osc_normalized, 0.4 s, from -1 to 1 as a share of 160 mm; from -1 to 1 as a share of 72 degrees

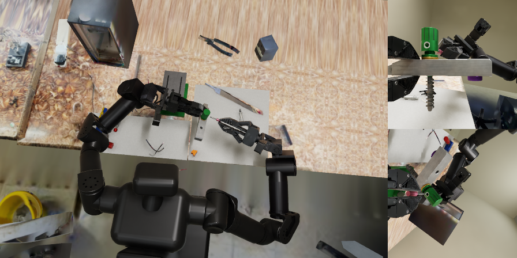R 375 -218 227, 33 94 -5, 81 -26 53, 9. L 421 -133 194, -13 -97 -20, -19 22 -96, 26. Camera -20 -146 1445, 28 3 -96, 13 -99 0

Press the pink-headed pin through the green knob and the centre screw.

[0.006, 0.030, 0.005, 0.002, 0.000, -0.001, 1.00, 0.000, 0.000, 0.000, 0.000, 0.000, 0.000, 1.00]
